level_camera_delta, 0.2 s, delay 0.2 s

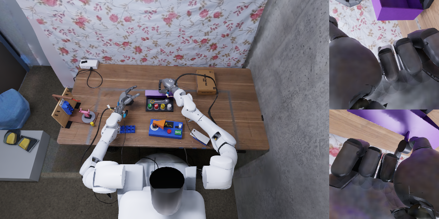R -10 1148 810, -34 93 17, -6 16 -99, 22, tips -56 -148 228, -56 -179 230, -21 -142 134, -1 -145 130, 17 -146 120. L -157 1145 773, 96 1 27, -24 45 86, 95, tips -89 115 213, -94 232 210, -35 150 115, -16 152 116, 7 158 113. Camera 1306, 2 87 49, 100 -2 0

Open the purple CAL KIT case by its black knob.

R499503546500500500478t500500500
